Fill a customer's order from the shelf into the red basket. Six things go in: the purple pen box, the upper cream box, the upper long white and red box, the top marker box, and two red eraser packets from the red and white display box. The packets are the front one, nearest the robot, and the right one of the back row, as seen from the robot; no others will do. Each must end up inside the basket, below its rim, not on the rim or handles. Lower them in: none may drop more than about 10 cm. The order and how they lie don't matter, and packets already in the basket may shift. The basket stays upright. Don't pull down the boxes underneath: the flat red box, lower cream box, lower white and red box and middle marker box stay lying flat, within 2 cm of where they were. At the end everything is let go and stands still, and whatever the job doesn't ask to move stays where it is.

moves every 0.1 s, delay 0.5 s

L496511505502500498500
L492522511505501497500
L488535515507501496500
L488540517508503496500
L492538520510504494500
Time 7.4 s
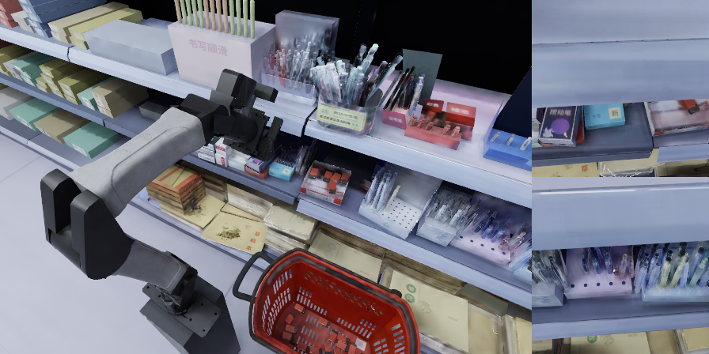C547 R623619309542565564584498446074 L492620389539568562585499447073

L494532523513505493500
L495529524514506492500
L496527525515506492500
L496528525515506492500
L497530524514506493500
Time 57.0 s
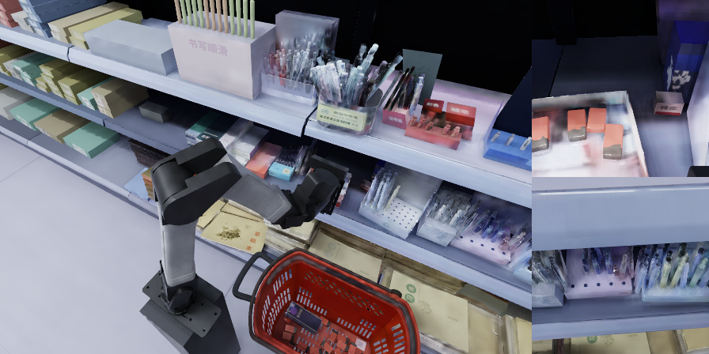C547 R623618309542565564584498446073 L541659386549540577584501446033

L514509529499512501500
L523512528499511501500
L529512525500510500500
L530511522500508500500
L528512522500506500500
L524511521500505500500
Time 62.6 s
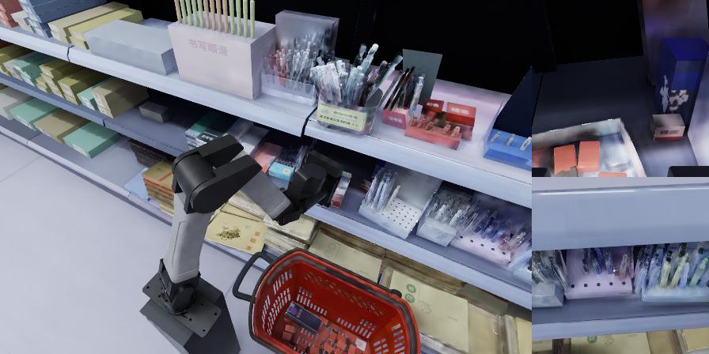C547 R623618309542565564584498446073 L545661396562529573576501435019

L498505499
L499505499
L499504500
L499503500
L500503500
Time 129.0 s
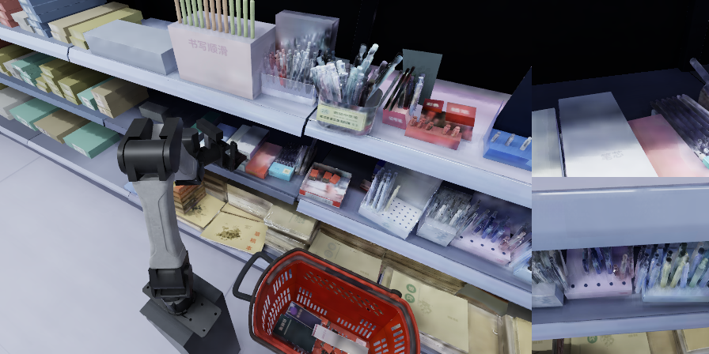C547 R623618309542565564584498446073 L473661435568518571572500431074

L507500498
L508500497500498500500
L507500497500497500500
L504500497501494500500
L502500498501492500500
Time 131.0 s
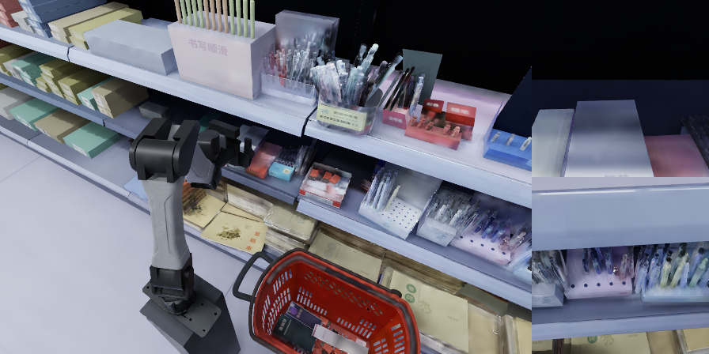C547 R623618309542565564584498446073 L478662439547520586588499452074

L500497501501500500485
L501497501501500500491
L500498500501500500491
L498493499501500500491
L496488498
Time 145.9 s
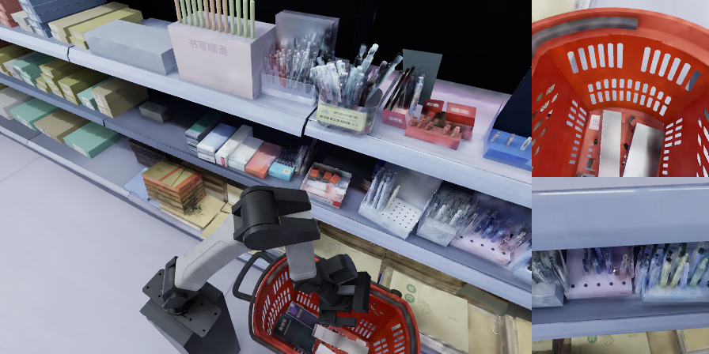C547 R623618309542565564584498446073 L548713322561577481470501405074

hold
hold
hold
hold
hold
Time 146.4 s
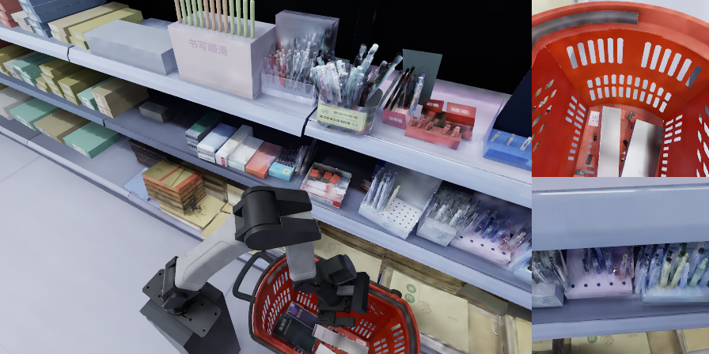C547 R623618309542565564584498446073 L547714322561577481470500405074

hold
hold
hold
hold
hold
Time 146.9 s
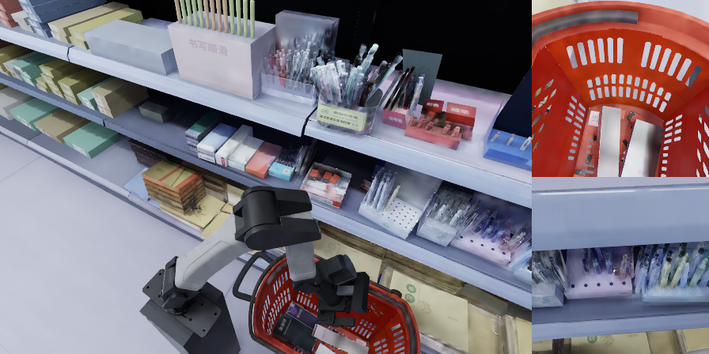C547 R623618309542565564584498446073 L547714322561577481470500405074

hold
hold
hold
hold
hold
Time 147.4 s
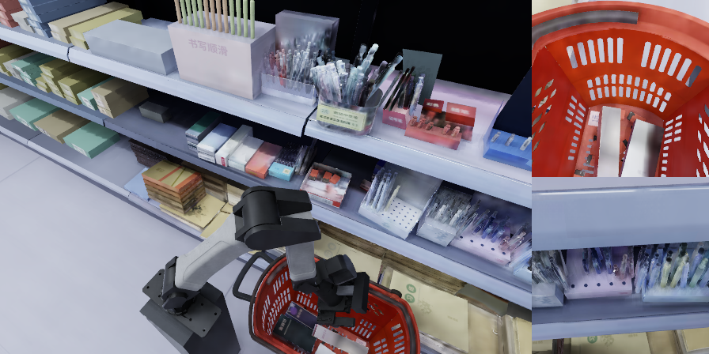C547 R623618309542565564584498446073 L547714322561577481470500405074

done
